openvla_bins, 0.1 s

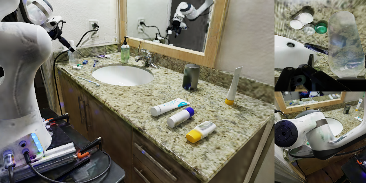R -418 -266 1153, 53 60 60, -48 -36 80, 88. Camera 373, 2 -90 -43

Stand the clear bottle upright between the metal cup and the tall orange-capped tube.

129 129 129 128 128 128 255
